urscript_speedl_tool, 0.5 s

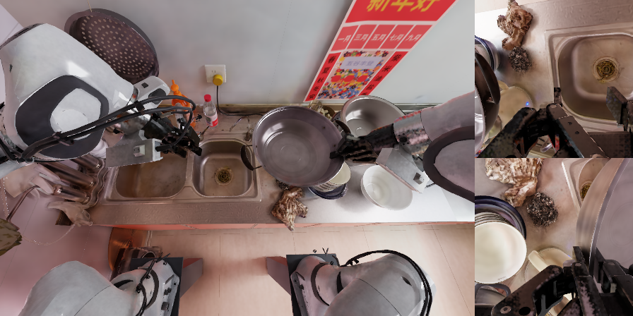R 310 496 235, -42 90 13, -85 -44 30, 14. L -123 458 225, 44 90 -4, -90 44 5, 51. Camera 825, 2 91 42, 100 -2 0

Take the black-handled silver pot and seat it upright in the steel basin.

speedl(in_tool([-0.064, -0.084, -0.065, -0.01, -0.10, 0.20]), a=5) # right
rq_move(255) # right
speedl(in_tool([-0.001, 0.001, -0.019, 0.00, 0.00, 0.00]), a=5) # left
rq_move(109) # left
